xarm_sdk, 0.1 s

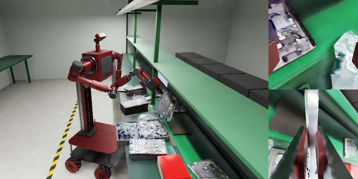R 707 -137 287, 74 -6 -67, 52 -57 64, 8. L 458 404 104, 69 -7 -72, -9 -100 2, 78. Camera 1030 -1740 911, -32 88 -34, 94 34 0
right.set_servo_cartesian([706.5, -136.9, 287.0, 136.3, -23.0, 63.1])
right.set_gripper_position(73)
left.set_servo_cartesian([458.2, 403.8, 104.3, 178.7, -44.0, -4.2])
left.set_gripper_position(725)

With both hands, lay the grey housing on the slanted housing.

right.set_servo_cartesian([696.2, -137.2, 297.1, 138.8, -24.4, 59.0])
right.set_gripper_position(0)
left.set_servo_cartesian([455.0, 394.6, 109.5, 178.7, -47.6, -6.2])
left.set_gripper_position(697)
